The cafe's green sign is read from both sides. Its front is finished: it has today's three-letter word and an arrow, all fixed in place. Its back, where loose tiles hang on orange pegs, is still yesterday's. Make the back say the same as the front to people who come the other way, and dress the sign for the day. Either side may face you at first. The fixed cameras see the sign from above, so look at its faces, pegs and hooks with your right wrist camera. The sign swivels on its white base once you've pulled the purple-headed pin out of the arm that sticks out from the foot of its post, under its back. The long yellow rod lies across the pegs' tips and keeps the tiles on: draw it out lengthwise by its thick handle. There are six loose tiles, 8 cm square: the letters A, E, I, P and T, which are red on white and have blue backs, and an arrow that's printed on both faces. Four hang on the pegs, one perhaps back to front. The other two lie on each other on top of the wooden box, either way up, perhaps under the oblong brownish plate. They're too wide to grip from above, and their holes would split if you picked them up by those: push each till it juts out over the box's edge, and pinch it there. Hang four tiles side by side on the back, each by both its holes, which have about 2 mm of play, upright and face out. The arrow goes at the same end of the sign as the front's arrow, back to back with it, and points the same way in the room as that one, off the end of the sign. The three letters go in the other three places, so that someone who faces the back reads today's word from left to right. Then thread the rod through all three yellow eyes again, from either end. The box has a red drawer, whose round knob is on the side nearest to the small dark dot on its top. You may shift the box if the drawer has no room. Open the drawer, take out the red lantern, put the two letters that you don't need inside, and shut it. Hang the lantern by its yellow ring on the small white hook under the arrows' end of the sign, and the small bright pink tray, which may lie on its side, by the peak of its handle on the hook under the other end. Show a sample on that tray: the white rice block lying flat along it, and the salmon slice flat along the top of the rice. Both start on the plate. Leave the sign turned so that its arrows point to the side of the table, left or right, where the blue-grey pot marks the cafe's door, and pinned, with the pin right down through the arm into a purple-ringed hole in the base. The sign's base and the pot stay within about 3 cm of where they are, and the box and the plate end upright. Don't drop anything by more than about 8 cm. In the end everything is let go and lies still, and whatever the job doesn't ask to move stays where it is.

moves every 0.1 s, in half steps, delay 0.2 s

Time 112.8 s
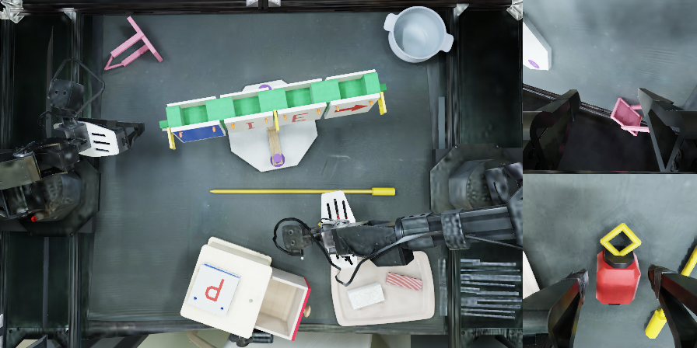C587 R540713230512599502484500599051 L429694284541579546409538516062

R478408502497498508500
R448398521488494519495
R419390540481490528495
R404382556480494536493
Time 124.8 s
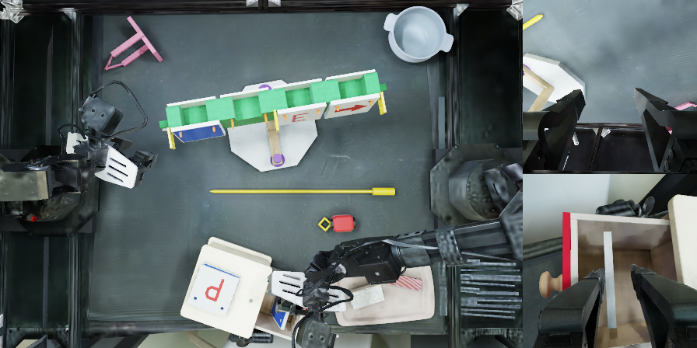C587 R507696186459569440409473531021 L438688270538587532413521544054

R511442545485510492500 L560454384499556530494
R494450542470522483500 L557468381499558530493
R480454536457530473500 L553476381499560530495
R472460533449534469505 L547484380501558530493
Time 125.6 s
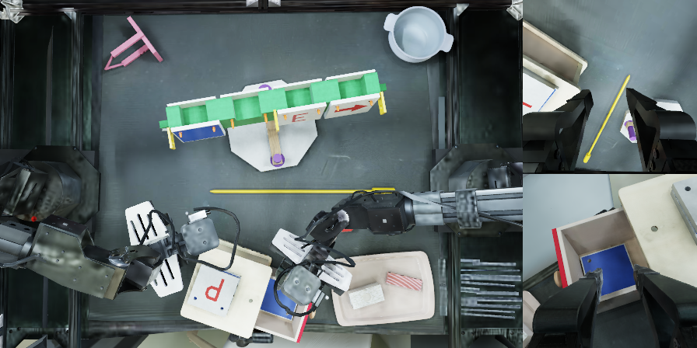C587 R507682200459555427418513556026 L458678227512599512470492595036

R453480543447534468500 L543496372507564515500
R455484544447534468500 L541500372507564511500
R455486544447532470500 L539506373507564509500
R457490542445530472505 L526498420504540502500
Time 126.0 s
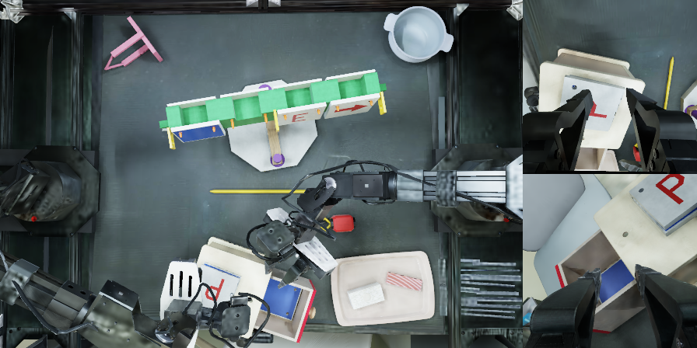C587 R501680207453540422439550562028 L466680205503599514512486598036

R459492542445530472505 L512486463498516498500
R460496540443528470500 L507478493
R462502538443526470500 L508478501496498496500
R459508542443526470500 L508478503
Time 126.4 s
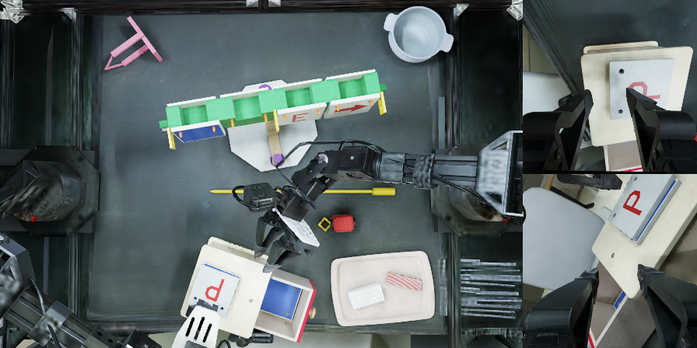C587 R495679214444524421465580549032 L469683191502599516536484592036

R457510546443526470500 L508478503
R450514555443524472500 L508476503496498496500
R445516567442522476500 L506478503496498496500
R461508548463514488500 L508478503494498495500
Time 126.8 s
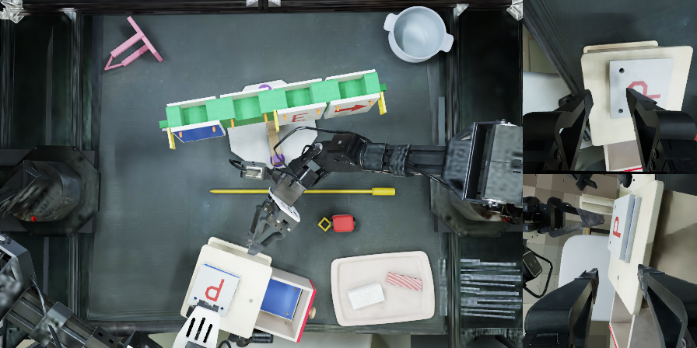C587 R489682221435509425492598519032 L469683191502599517536484592036

R479498526486506499500 L508478503494498495500
R491492505 L506478503496498496500
R494490499 L506478503497498494500
R494492499 L508478503497498494500
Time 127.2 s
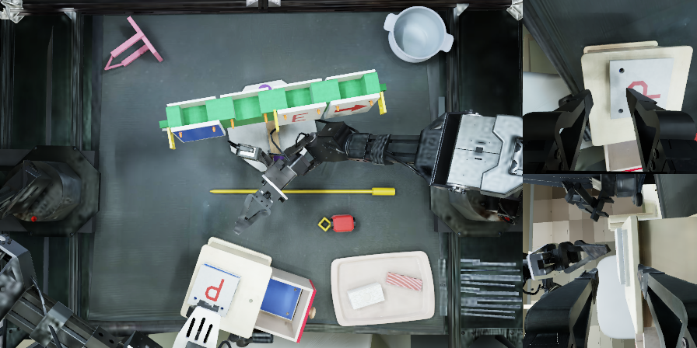C587 R484684229429501430503600499032 L469683191502599517536484592036

R494492499 L506478503494498495500
R494492499 L506478503494498495500
R494492497 L506478503494498495500
R494492497 L506478503496498496500
R496496498 L506478503496498496500
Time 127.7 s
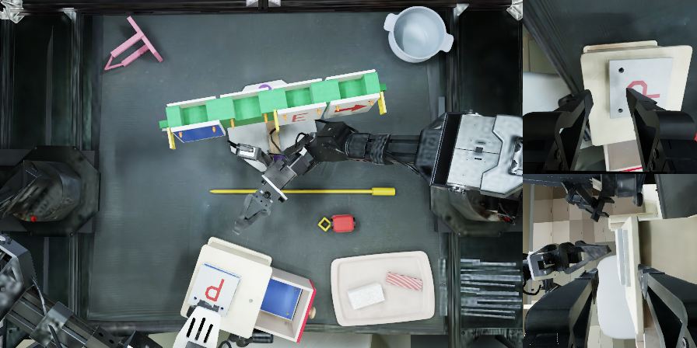C587 R484684229429501430503600499032 L469683191502599517536484592036

R498496498 L506478503496498496500
R498494498 L506478503496498496500
R498494498 L508478503495498493500
R498494498 L508478503495498493500
R498494498 L506478503496498496500
R498496498 L504478504496498496500
R498496498 L506478503496498496500
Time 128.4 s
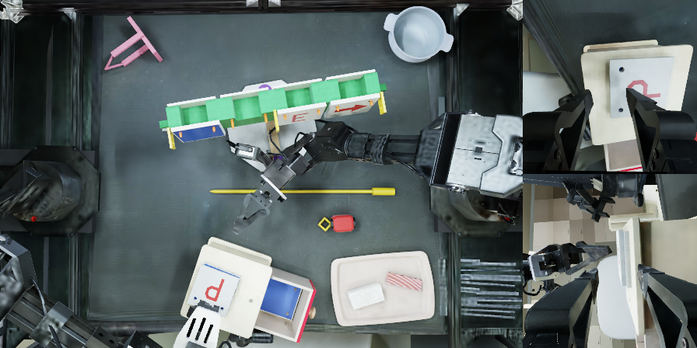C587 R483684229429501430502600499032 L469683191502599517536484592036

R498496498 L506478503496498496500
L506478503496498496500
L506478503494498495500
L506478503494498495500
L506478503496498496500
L506478505496498496500
L506478503496498496500
L506478503496498496500
L506484505496498496500
L508490505495498493500
